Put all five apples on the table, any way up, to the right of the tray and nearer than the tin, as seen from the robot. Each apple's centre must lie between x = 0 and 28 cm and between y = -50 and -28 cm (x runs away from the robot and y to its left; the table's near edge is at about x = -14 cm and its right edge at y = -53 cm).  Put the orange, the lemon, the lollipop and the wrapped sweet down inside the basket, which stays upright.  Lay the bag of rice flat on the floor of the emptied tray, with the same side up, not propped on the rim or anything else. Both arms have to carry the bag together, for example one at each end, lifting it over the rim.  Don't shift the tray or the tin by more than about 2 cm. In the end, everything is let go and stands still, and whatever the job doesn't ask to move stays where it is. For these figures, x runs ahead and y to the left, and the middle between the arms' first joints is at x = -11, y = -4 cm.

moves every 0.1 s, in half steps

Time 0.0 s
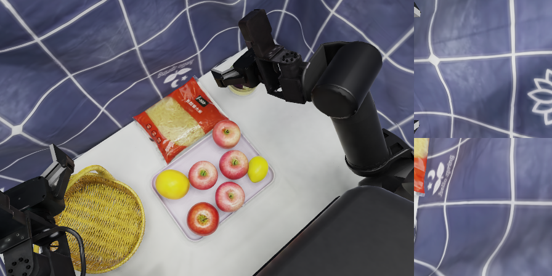C572 R513653351444558559572499569107e595649271 L422622283455526585588500547107e480652183

R497514473498494496500
R491526445494486491500
R491534433494484488500
R492530434495484489500
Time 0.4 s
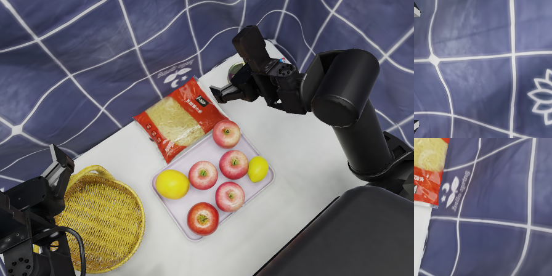C572 R512658341443563552566497575107e598649270 L422622283455526585588500547107e480652183

R492532431492484490500e529492503
R491532433492484490500e529492508
R495534441494484488500
R493534432494482488500
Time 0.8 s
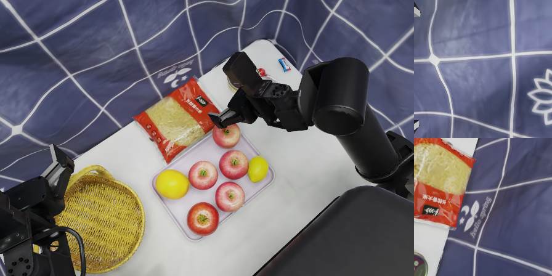C572 R510664327442570542556497583107e602648270 L422622283455526585588500547107e480652183

R492532434494484488500
R491532433494484488500
R489530432492484490500e512496508
R491532433492484490500e514494512
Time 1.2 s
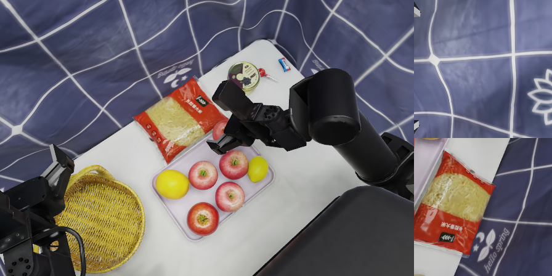C572 R508670314443575533547497588107e603648269 L422622283455526585588500547107e480652183

R495534441495484489500
R491532433495482489500
R491532433494484488500
R492530441494486488500
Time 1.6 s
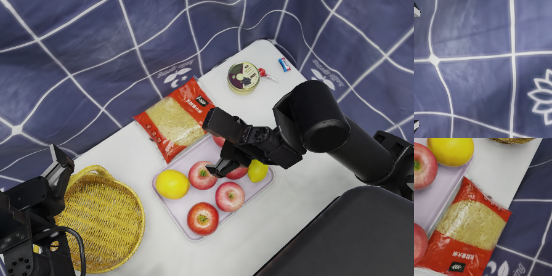C572 R506677300447582522536498593107e604647272 L422622283455526585588500547107e480652183

R494526452494486491500
R494522459496488492500
R497516466497490493500
R497514473498492496500
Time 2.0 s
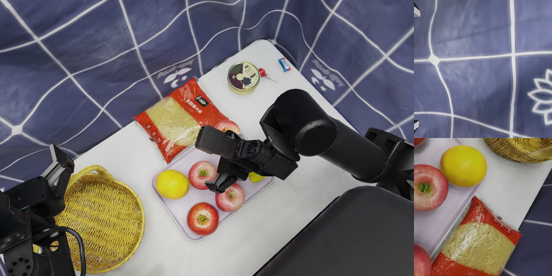C572 R505681291449585516528499596107e602647275 L422622283455526585588500547107e480652183

R499510484
R499508487499498497500
R499508487499496497500e507490529
R497506483e510486538
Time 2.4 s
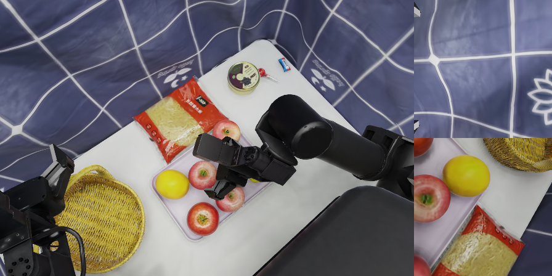C572 R504682288449585513526500597107e603646276 L422622283455526585588500547107e480652183

R503508492501496496500
R499508487
R496506488498498499500e501490527
R497504491e507484536
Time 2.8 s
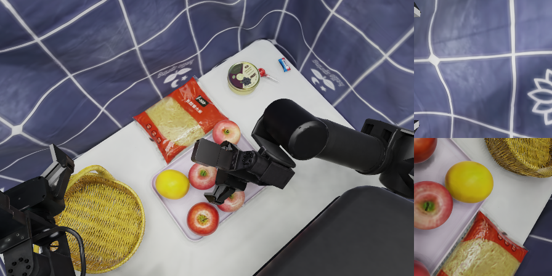C572 R504684285451586512524501597107e604644281 L422622283455526585588500547107e480652183

R502504501
hold
hold
hold
R493530503499494497500
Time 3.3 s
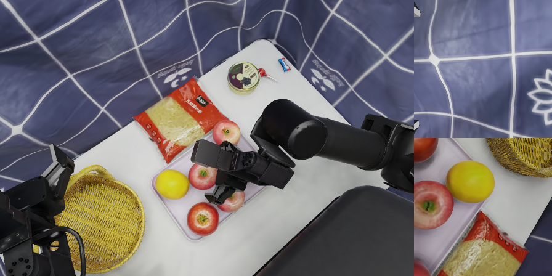C572 R504685285451586511523500597107e604643284 L422622283455526585588500547107e480652183

R486560503499488497500
R486570503501486498500e504476547
R484568501501490498500e496484534
R482570505
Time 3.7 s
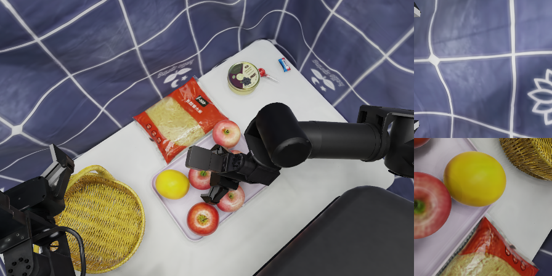C572 R501697286451587508516500599107e604640290 L422622283455526585588500547107e480652183

R483556500
R492530497
R496512499
R496504499500500500460
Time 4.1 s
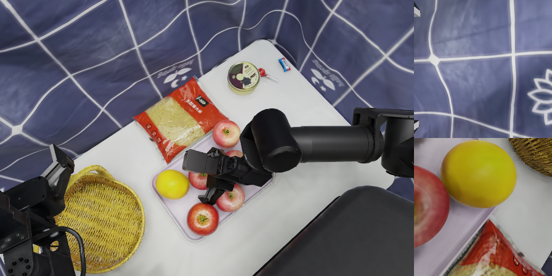C572 R499705286451587508516500599107e602640290 L422622283455526585588500547107e480652183

R497500498500500500460
R498498499499500502462
R499498497499500502481
R501454498500500500485
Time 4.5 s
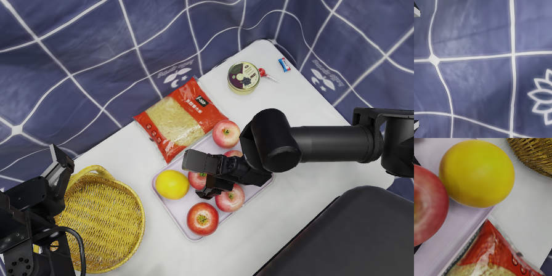C572 R499703286452587508516500599076e603640290 L422622283455526585588500547107e480652183

R501408498500500500485
R523404523501500503485
R558430540
R578448549e579440540
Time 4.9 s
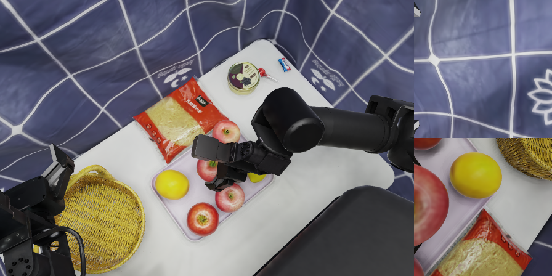C572 R507687290451587507515501599076e607637292 L422622283455526585588500547107e480652183

R573450543e580430543
R543472530
R512490511
hold
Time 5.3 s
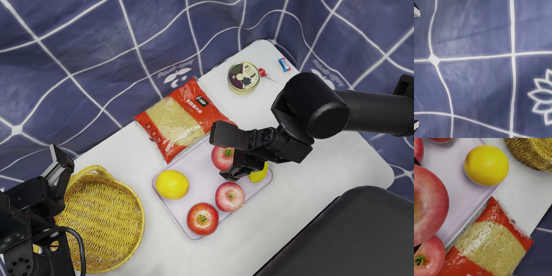C572 R514682295452587508516500599076e616629297 L422622283455526585588500547107e481653183

hold
hold
R514498522499516502490 L527510497493498495500
R529498546499534502490 L555520494487496491500
R540500562501540498490 L570518497485498490500
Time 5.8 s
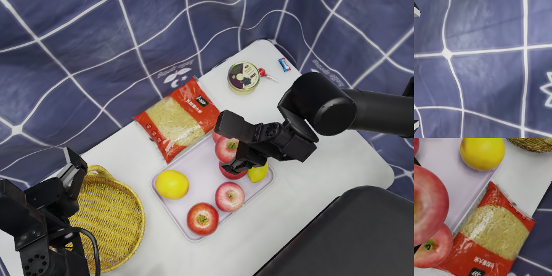C572 R517682301452587515531500595076e620628295 L429626282454535582587500549107e483653186

R540502559500538500490 L568520496484498489500
R538500561500538500490 L566522497485496490500
R542502558499540497490 L563532493480496486500e442492499
R540500559500540500490 L555540487476494486500e434490503
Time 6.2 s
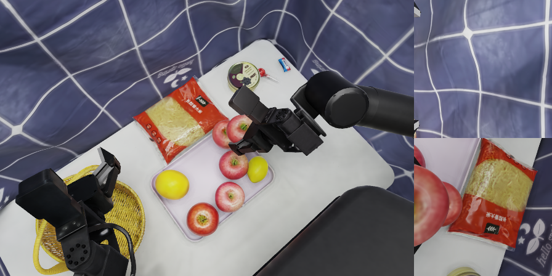C572 R524681313459587528556500583076e626627291 L442630282455543578586499551107e484653188

R540500559500540500490 L559544482473492483500e457494514
R540500559500540500490 L568552479474494482500e483498500
R538500558500538500490 L574560478477494484500e501500481
R536504554500538500490 L570566483480496486500
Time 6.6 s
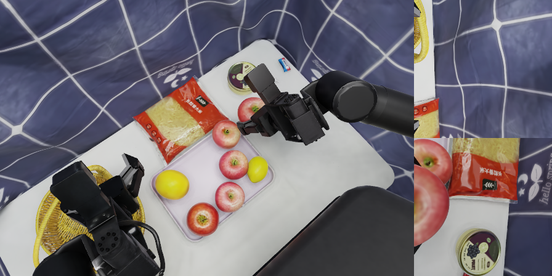C572 R532681325468586539577500563076e628627287 L452639279455557569583499555107e481653186

R534504553499540502490 L564564491485502490500
R530512545499540502490 L552556495490500493500e507498454
R528518541500540500490 L551556496490500493500e494494449
R522538532497526501490 L548562494489500495500
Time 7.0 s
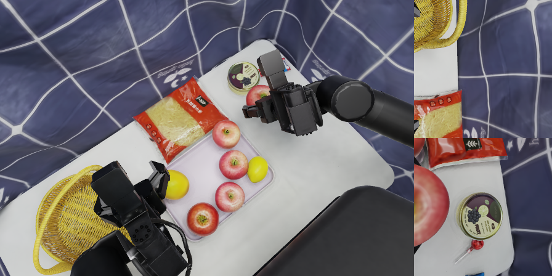C572 R538684334479586546592501540076e627631282 L462651278457564564583499556107e484652178

R518550530499512502490 L543564493490500493500
R515564520 L545566492490500493500e501494464
R507572505 L542566492490498493500e500494468
R504572498e483522479 L541566494490500493500
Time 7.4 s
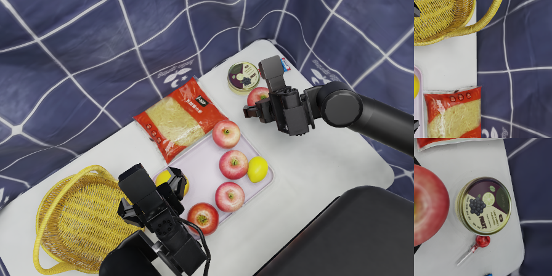C572 R540696338480586547593501537076e626633279 L470663277459570559582499558107e486652172

R502556497e485518483 L541566494490500493500
R501542496 L539566493490498493500
R500534500 L539564493490500493500
R500518500500500500522 L541564494490500493500
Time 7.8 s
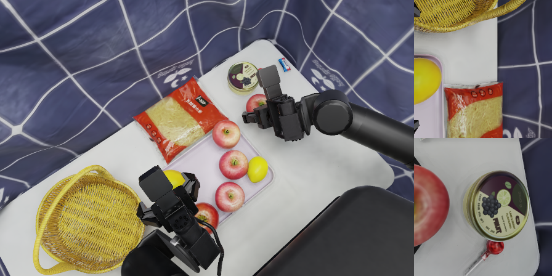C572 R541705338481587546593501537078e624635277 L477676276461575554581500559107e489651169

R499504502500500500522 L539566496490498493500
R497498501500500500518 L541564494490498493500
R499470494500500500515 L525536495495500497500
R502442487500500500510 L511512498e488500499
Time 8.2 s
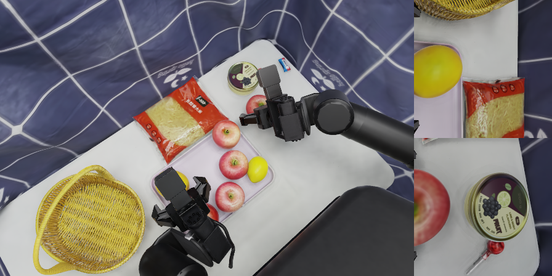C572 R540703337481587546593501537099e624635277 L483686276463579550580500559107e492651169

R506428487502500501507 Le482500502
R506452492
R496458485
R489454473
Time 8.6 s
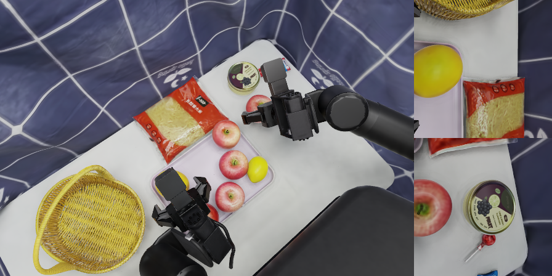C572 R541692334481587546593501536107e627633277 L483686275463578550581500559107e489651168

R470460462500496500500
R457476456500492500500
R446488451501492503500
R443496449501494503500e460536477 Le486500503
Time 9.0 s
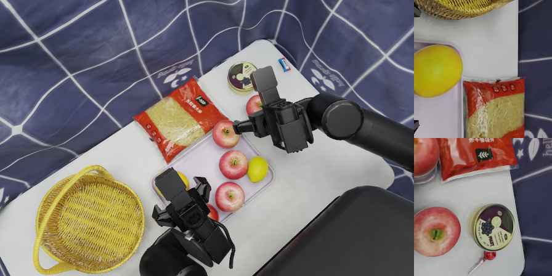C572 R533686324480587546592500540107e623637275 L483686275463579550580500559107e489651168

R446500451499494502500e457536475 Le486500503
R464498468
R471496478
R473498476500498500500
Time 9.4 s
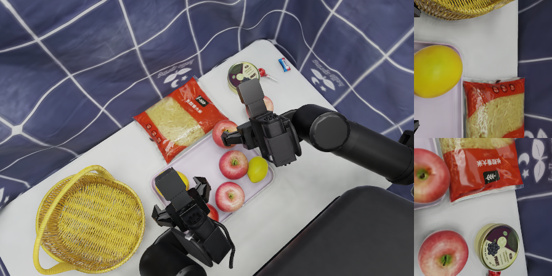C572 R526686317479587545591501542107e617641272 L483686275463578550581500559107e488651169

R471500475500496500500
R476500481
R481500485
R485500487500498500500
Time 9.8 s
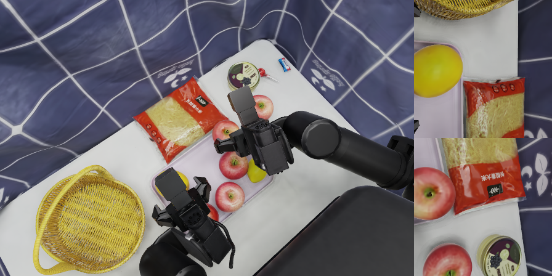C572 R522686313478587545590500543107e614644271 L483686276463579550581500559107e488651169

R487500491
R487500491502498501500
R487500491
R491500492e489508485
